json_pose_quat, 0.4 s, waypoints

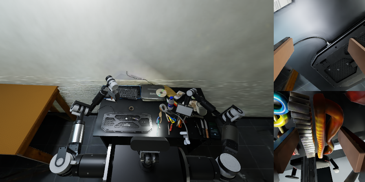R 426 -369 55, -49 13 -86, -40 -91 8, 44. L 570 277 161, 0 0 -100, -64 -76 0, 59. Camera -112 61 1129, 64 0 -77, 2 -100 2
{"right": {"position": [0.426, -0.369, 0.055], "rotation": [0.013, -0.942, 0.208, 0.261], "gripper": 0.044}, "left": {"position": [0.570, 0.277, 0.161], "rotation": [0.002, 0.939, -0.343, 0.001], "gripper": 0.059}}

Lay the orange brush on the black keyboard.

{"right": {"position": [0.475, -0.289, 0.116], "rotation": [0.047, -0.970, 0.180, 0.154], "gripper": 0.000}, "left": {"position": [0.570, 0.276, 0.161], "gripper": 0.060}}
